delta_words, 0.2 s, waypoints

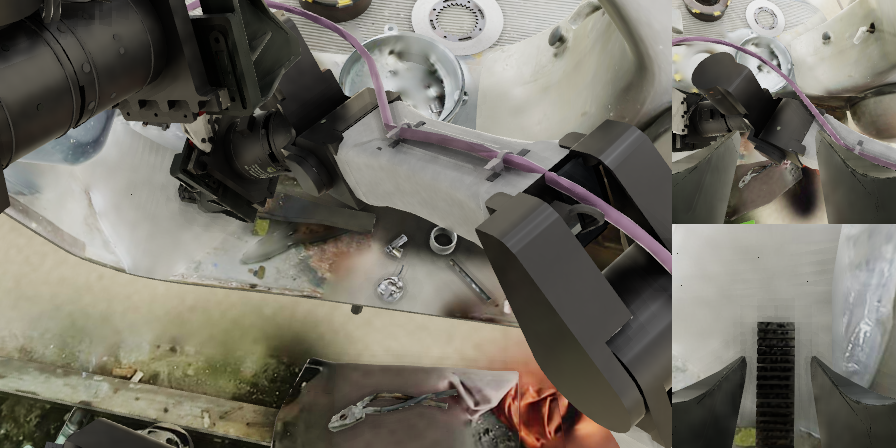R -167 642 352, -80 57 17, 20 0 98, 48. L -77 340 282, 44 46 77, 89 -35 -30, 57. Camera 685, -5 90 43, 100 6 0

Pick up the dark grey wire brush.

R down 6 near 1 tipaway 0 open 1 L right 0 tipaway 0 close 1
